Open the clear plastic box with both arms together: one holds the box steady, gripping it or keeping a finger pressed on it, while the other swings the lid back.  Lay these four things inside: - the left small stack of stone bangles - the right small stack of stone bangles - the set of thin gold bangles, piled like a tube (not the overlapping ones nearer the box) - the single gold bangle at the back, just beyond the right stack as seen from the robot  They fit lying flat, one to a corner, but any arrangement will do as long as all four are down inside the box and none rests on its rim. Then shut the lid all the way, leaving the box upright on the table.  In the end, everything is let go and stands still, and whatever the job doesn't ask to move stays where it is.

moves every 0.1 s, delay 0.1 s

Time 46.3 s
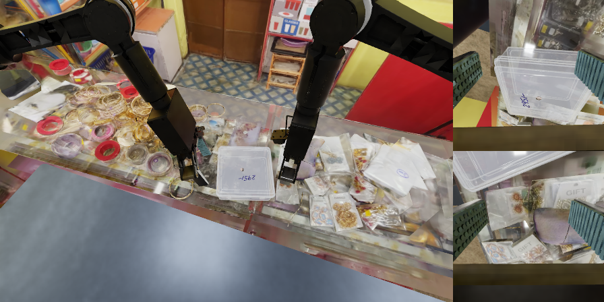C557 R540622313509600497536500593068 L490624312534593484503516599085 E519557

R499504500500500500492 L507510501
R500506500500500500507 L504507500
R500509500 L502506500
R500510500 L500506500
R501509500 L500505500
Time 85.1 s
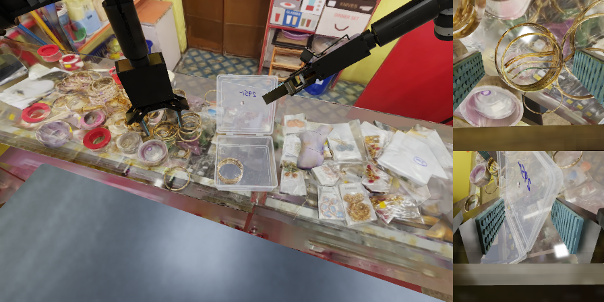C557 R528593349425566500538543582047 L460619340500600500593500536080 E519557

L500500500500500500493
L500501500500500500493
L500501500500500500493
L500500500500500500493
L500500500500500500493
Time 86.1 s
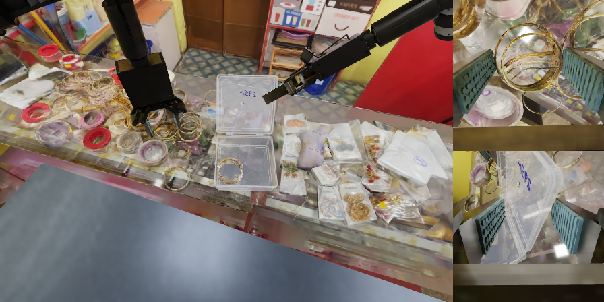C557 R528593349425566500538543582047 L460619341500600500593500536065 E519557

hold
hold
hold
L500496500
L500491500
L500483500
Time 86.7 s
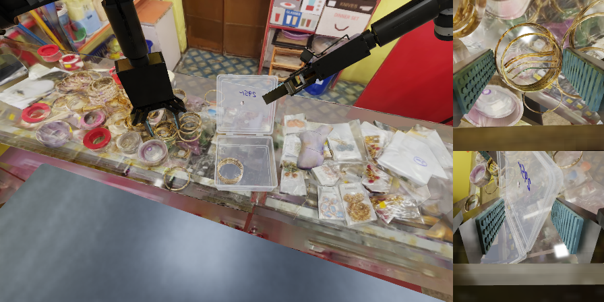C557 R528593349425566500538543582047 L460618340501600500593500535065 E519557

L500476500
L503479498
L507484496
L515483491500504500500
L521478487500507500500
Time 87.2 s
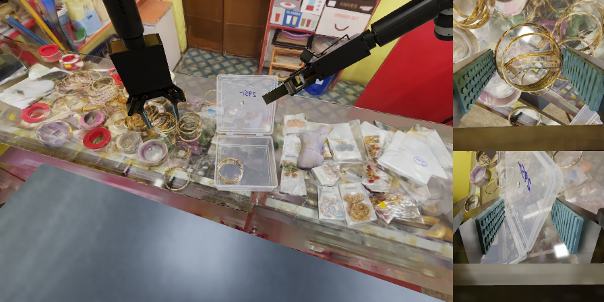C557 R528593349425566500538543582047 L462608339501600500594500535065 E519557

L529473482500508500500
L536469478500508500500
L523481486500505500500
L506495495
hold
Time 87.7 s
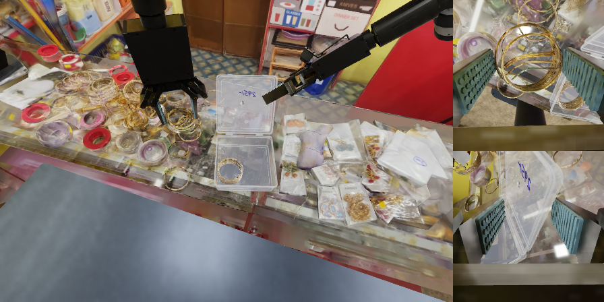C557 R529593349425566500538543582047 L475596331501600500597499524065 E519557

hold
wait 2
L505501500
L518503501500503500500
L534505501500507501500
L547508498500509501500
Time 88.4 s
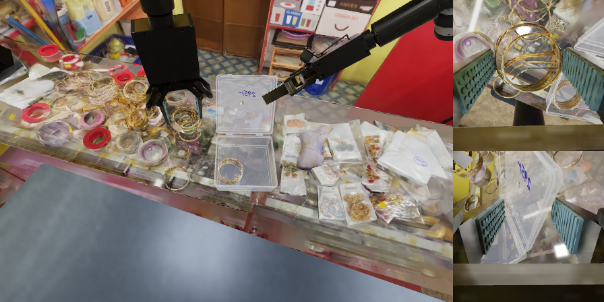C557 R528593349425566500538543582047 L480596332500600499598500521065 E519557

L556511493500510500500
L560514486500511500500
L559517482500511500500
L551516480500510500500
L540514481500508500500
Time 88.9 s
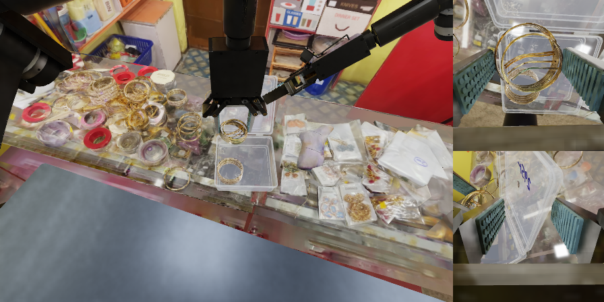C557 R529593349425566500538543582047 L509602327500600499600500503065 E519557

L524509487500505500500
L509504494
L502501498
hold
hold
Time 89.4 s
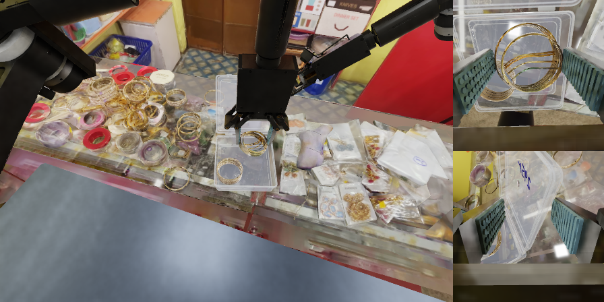C557 R529593349425566500538543582047 L519605322501600499600499496065 E519557

hold
L499504501501499500500
L498507501
L497511501
L497513501
L497513501
L498508501
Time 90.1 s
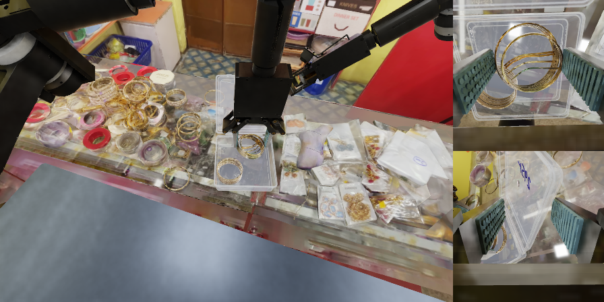C557 R529593349425566500538543582047 L517610323500600500600500497065 E519557

L496507501
L495507502
L494507502
L494507502
L495506502
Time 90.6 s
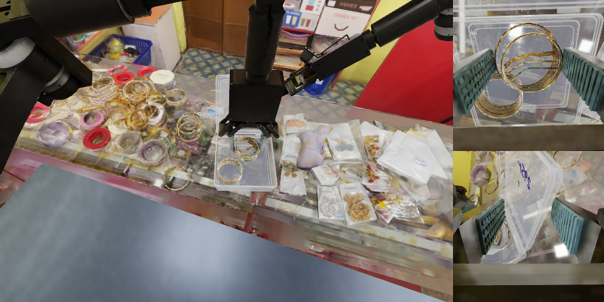C557 R529593349425566500538543582047 L515614323500600500600500497065 E519557

L496505501
L496505501
L496505501
L498503501
L497502501
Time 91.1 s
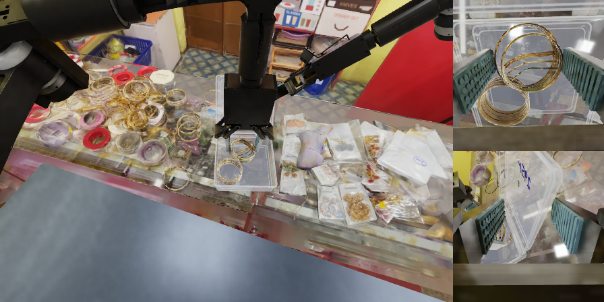C557 R529593349425566500538543582047 L513616324500600500600500497065 E519557

L496502500
L496501500
L496501501
L497501501
L497501500
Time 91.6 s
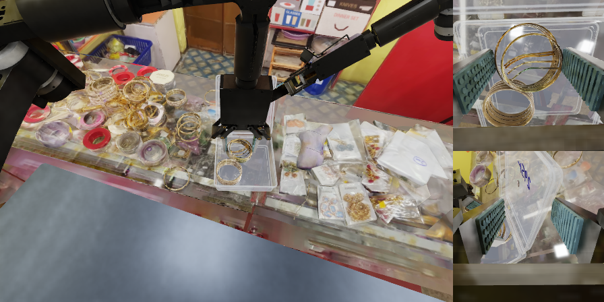C557 R529593349425566500538543582047 L511617324500600500600500497065 E519557

L498501500
L498501501
L498501500
L497501500
L497501500
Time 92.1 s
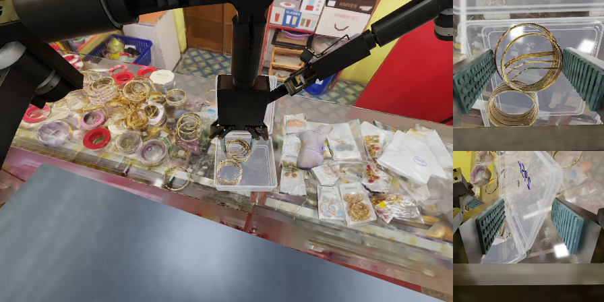C557 R529593349425566500538543582047 L510617324500600500600500497065 E519557

L498501500
L498501501
L498501500
L498501500
L498501500
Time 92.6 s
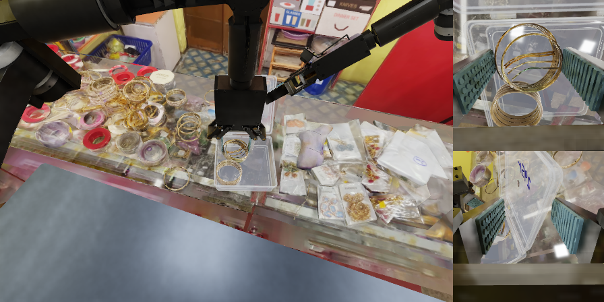C557 R529593349425566500538543582047 L508617324500600500600500497065 E519557

L498501500
hold
hold
hold
hold
L500501500500499500514
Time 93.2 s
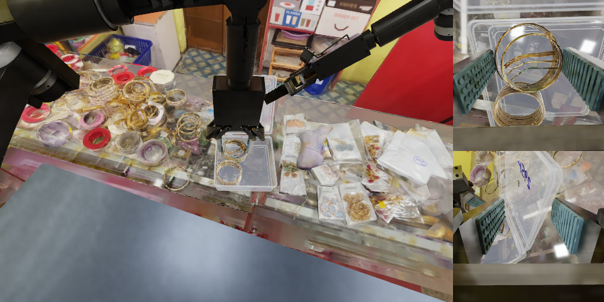C557 R529593349425566500538543582047 L508617324500600500600500497065 E519557

L500501500500499500509
L500501500500500500507
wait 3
L501499500
L502498500
L502496500
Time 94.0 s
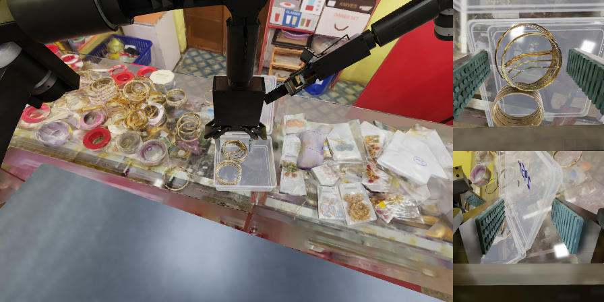C557 R529593349425566500538543582047 L508617324500600500600500498074 E519557

L502494500
L501493500
L500494500
L498493501
L495491501
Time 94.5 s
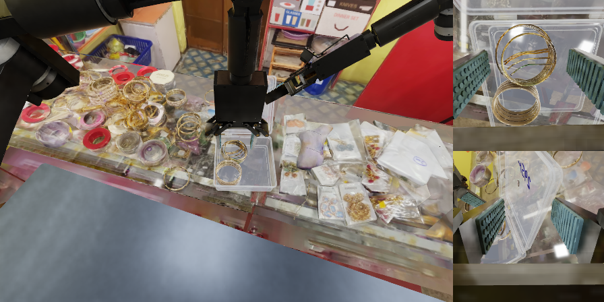C557 R529593349425566500538543582047 L508614324500600500600500498074 E519557

L489487502500493500500
L485484504500487500500
L478481505500485500500
L473479505500485500500
L467474507500485500500
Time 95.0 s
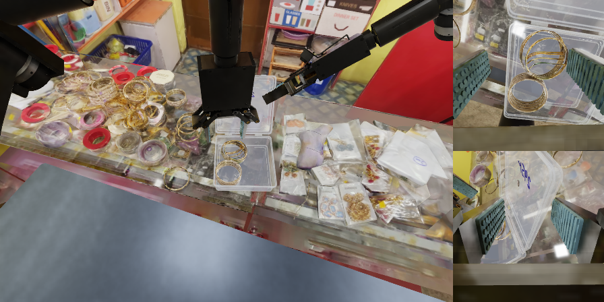C557 R529593349425566500538543582047 L500606326500600500599500517074 E519557

L462471508500485500500
L478484506500492500500
L494497502
hold
hold
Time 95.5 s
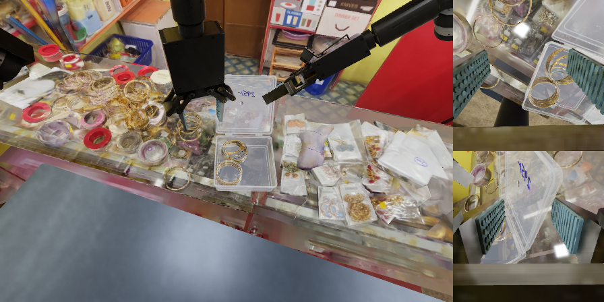C557 R529593349425566500538543582047 L489597328500600500595500533074 E519557

L499501500500498500500
L496503502500493500500
L491505503500487499500
L487508504500481499500
L483510505500477500500
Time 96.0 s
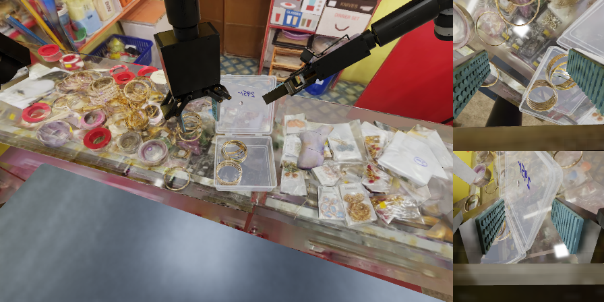C557 R529593349425566500538543582047 L486599329500600500589500546074 E519557

L482511505500475500500
L481511504500474500500
L481511503500475500500
L483511502500477500500
L485510502500480500500
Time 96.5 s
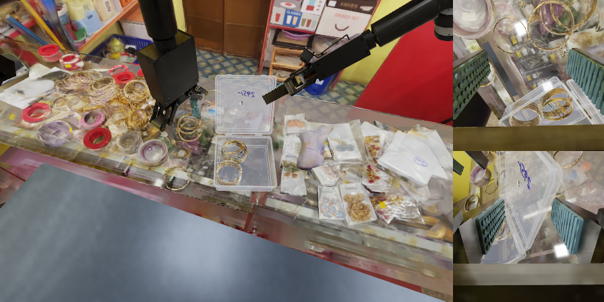C557 R528593349425566500538543582047 L477604331500600500558500581074 E519557

L488508502500485500500
L493505501500491500500
L497502500500496500500
hold
hold
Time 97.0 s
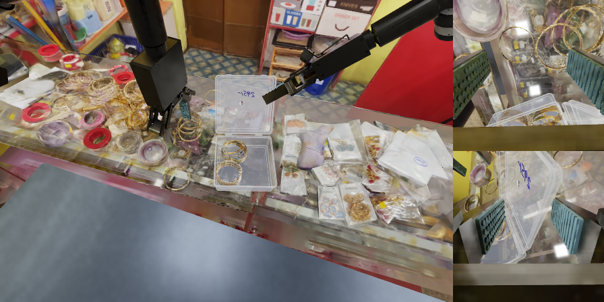C557 R528593349425566500538543582047 L473607331500600500542500591074 E519557

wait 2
L501501502
L506500510
L512500519499500499500
L516501527
L520503534500500499500
L522504538
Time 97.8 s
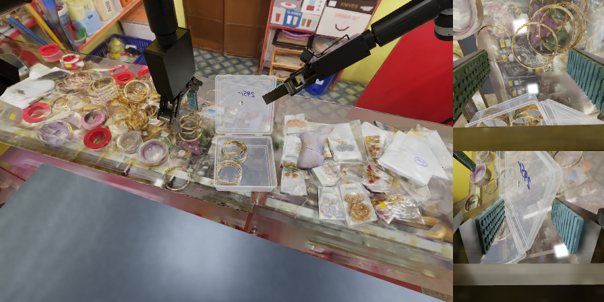C557 R529593349425566500538543582047 L478607341501600500541500591074 E519557

L522507541500499499500
L521510540
L520513540
L517514537
L514515534
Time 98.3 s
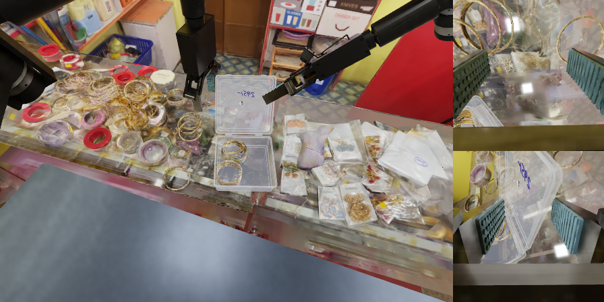C557 R529593349425566500538543582047 L489611363503600500541499591074 E519557

L512517529500500501500
L508516524
L506514518500500501500
L504511513
L502507506
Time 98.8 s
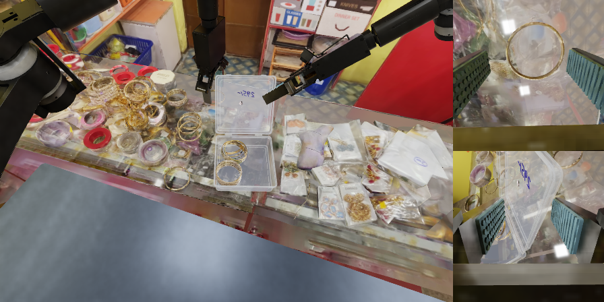C557 R529593349425566500538543582047 L494619376501600500541500591074 E519557

L501503502
hold
hold
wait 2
L500501501500500501510
L500503500500500501510
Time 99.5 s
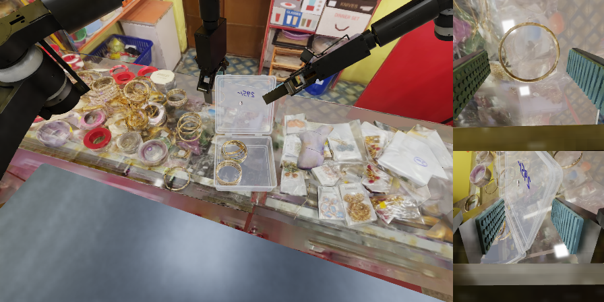C557 R529593349425566500538543582047 L494620378501600500541500591075 E519557

L500503500500500500509
L499503500
L499503500
L500503501
L500503501
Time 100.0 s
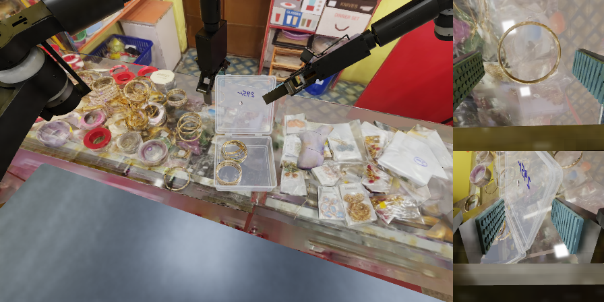C557 R529593349425566500538543582047 L494621377501600500542500591082 E519557

L499503500
L499502500
L500503501
L500503501
L500503500500500501500
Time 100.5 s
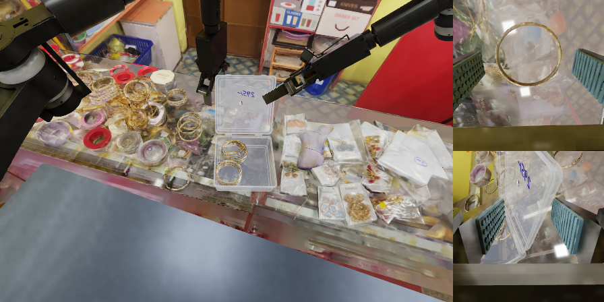C557 R529593349425566500538543582047 L494622377501600500542500591082 E519557

L499503501
L499503501
L500503500
hold
hold
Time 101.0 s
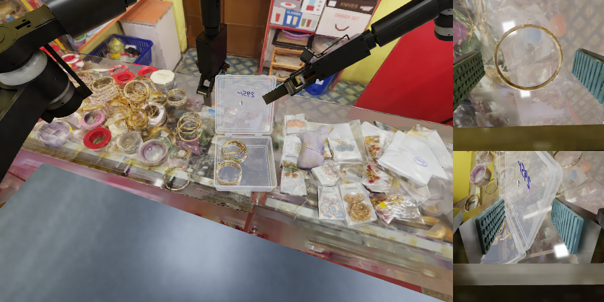C557 R529593349425566500538543582047 L494624378500600500541500591082 E519557

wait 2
L500500500500500501495
L500500500500500500495
L500501500500500500495
L499501500500500500493
L500500500500500500493
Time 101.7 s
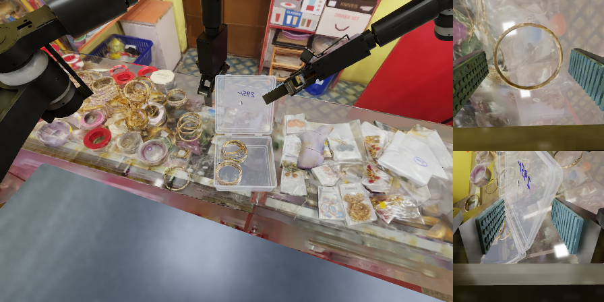C557 R529593349425566500538543582047 L494624378500600500541500591076 E519557

L500500500500500500493
L500500500500500500493
L500501501500500500493
L500501500500500500493
L500500500500500500493
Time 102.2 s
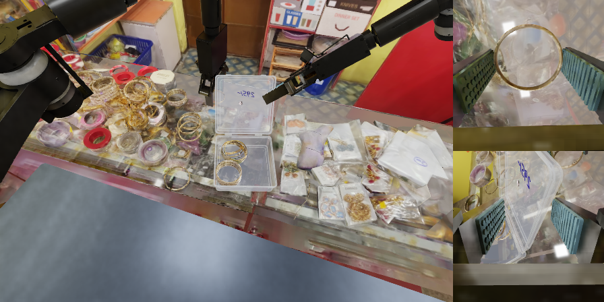C557 R529593349425566500538543582047 L494624378500600500541500591064 E519557

L500500500500500500495
L500500500500500500495
L500501500500500500507
hold
hold
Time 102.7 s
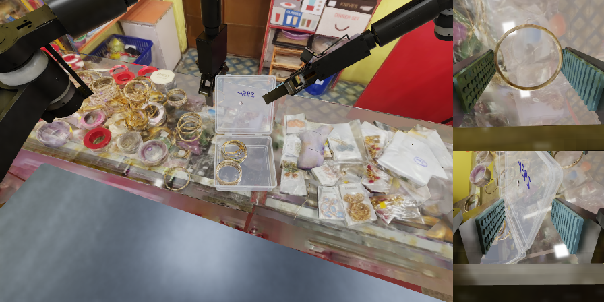C557 R529593349425566500538543582047 L494624378500600500541500591064 E519557

hold
L500492500
L500484500
L499485498
L497489497
L492487493500498500500
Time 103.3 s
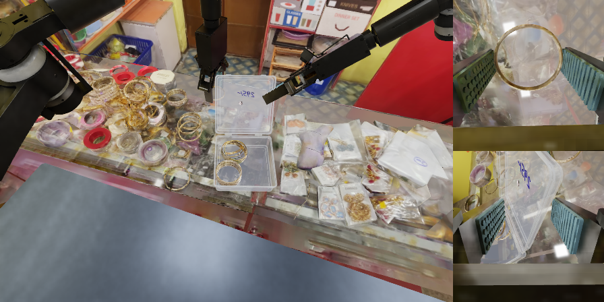C557 R529593349425566500538543582047 L494619377499600500542500591064 E519557

L489485489500495500500
L484481484500495500500
L480478481500495500500
L476474477501495500500
L473472473501495500500
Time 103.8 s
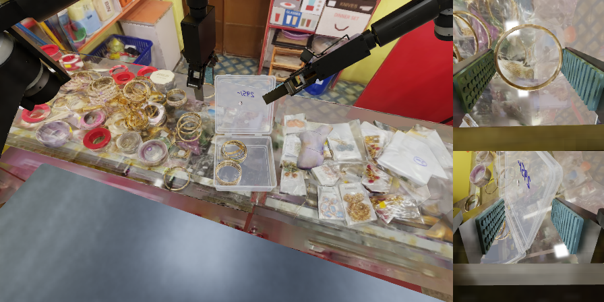C557 R529593349425566500538543582047 L486609369499600500534500594064 E519557

L484484484
L495496497
hold
hold
hold
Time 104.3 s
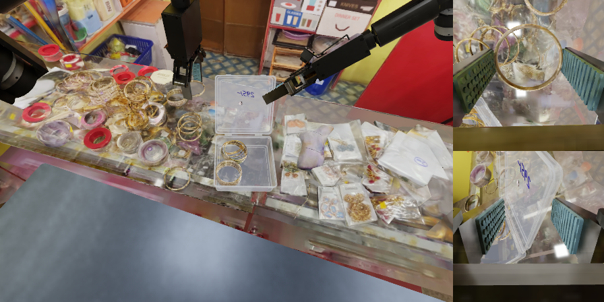C557 R529593349425566500538543582047 L480603363499600500530500595064 E519557

L501500497
L504499489500498499500
L508499479500495499500
L511500470500493499500
L511500463500493499500
L509501458500493499500
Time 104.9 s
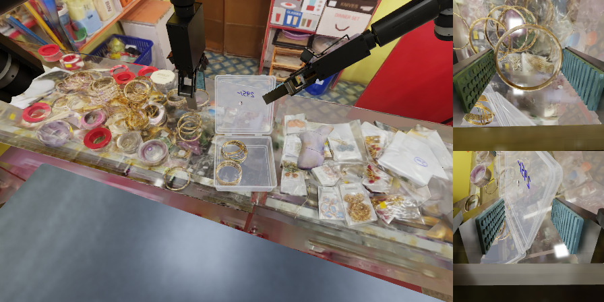C557 R529593349425566500538543582047 L484603353500600500522500598064 E519557

L506503455500492500500
L502504454500492500500
L500504456500493500500
L498505463500494501500
L497505472500495501500
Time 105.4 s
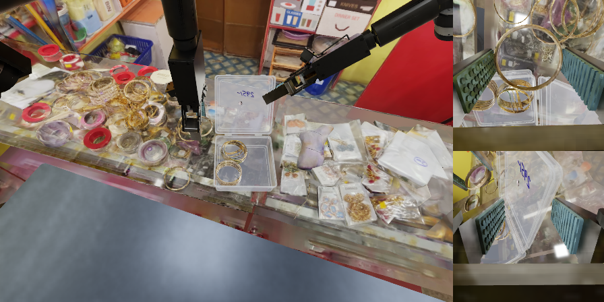C557 R529593349425566500538543582047 L486604329500600500506500600064 E519557

L497503483
L499501494
hold
hold
hold
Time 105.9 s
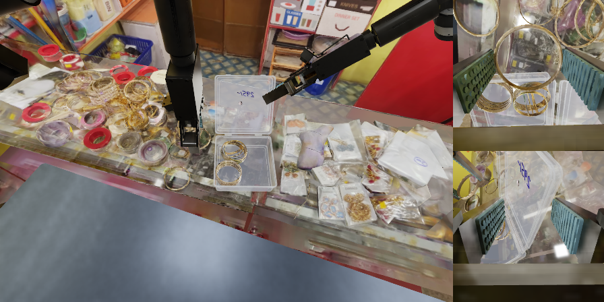C557 R529593349425566500538543582047 L485605323499600500504500600064 E519557

hold
L505501500
L518502499
L535503495
L548505490
L554508484
L555510479
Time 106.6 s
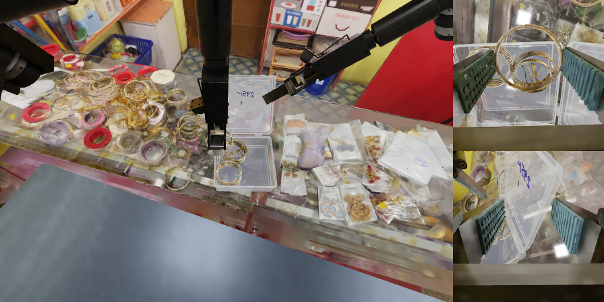C557 R529593349425566500538543582047 L502606321500600500502500600064 E519557

L550510477
L540510477
L524507484
L509504493
L502501499
